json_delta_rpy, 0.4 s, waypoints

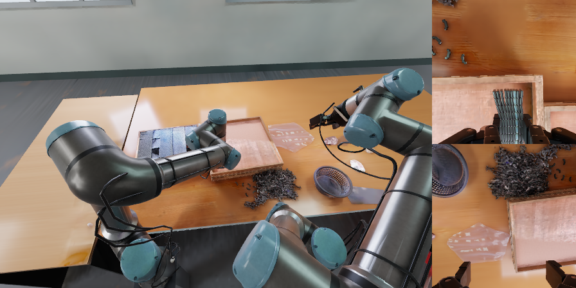R 375 -365 412, 46 4 -89, 0 100 4, 87. L 447 32 116, 0 -1 -100, -9 100 -1, 28. Camera -118 69 925, 64 -3 -76, -6 -100 -1

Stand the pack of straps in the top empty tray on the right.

{"left": {"position": {"x": 21.0, "y": -18.9, "z": -7.0}, "rotation": {"roll": 0.5, "pitch": 0.0, "yaw": 1.0}, "grip": 0.00}}
